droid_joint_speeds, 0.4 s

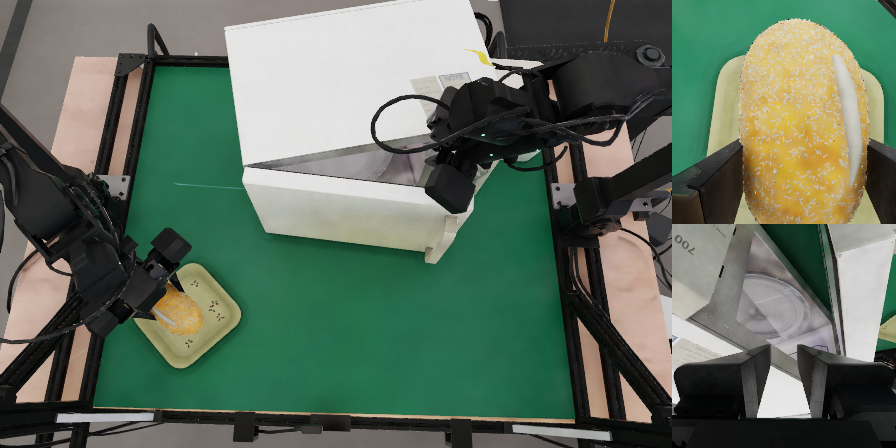R joints 7 79 83 -67 16 26, 14 -143 265, 23 48 -85, -91 41 -1, 21. L joints -48 62 37 -36 -5 -9, -184 280 105, -31 -39 -87, -78 62 0, 52. Camera -314 -8 886, 33 1 -94, 2 -100 -1

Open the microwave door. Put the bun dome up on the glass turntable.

[0.28, 0.04, -0.17, 0.15, 0.10, 0.24, 0.84, 0.00, 0.00, 0.00, 0.00, 0.00, 0.00, 0.36]
